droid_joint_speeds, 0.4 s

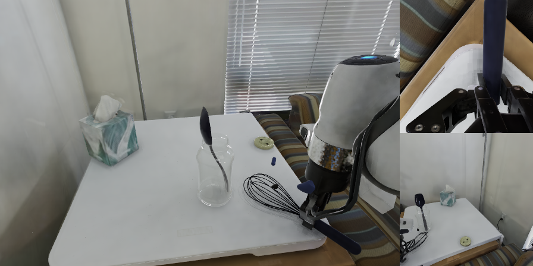R joints 8 35 0 -143 5 179 -4, 432 53 21, 1 0 -100, -9 100 0, 22. Camera 321 458 453, 66 -55 -51, -65 -76 -2

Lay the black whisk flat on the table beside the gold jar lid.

[-0.12, 0.06, -0.14, 0.67, 0.07, -0.68, 0.08, 1.00]
